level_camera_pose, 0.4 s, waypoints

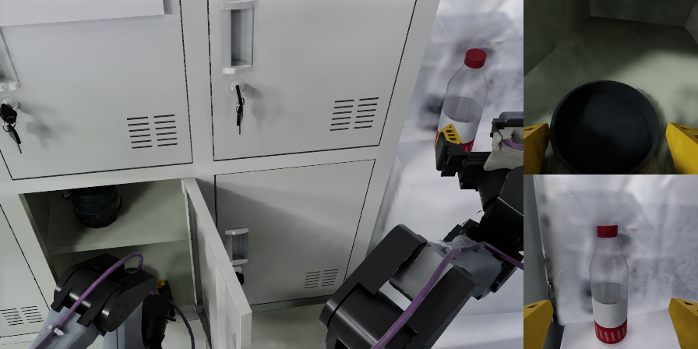R 353 594 631, 3 -11 99, 100 -9 -4, 92. L -230 1088 638, -31 34 89, 94 -5 34, 93. Camera 1112, 3 74 67, 100 -3 0
R588649408503489599600491496092 L442772409469534589594495534093

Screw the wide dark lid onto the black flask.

R588649408503489599600491496093 L441773414471537588595499531093
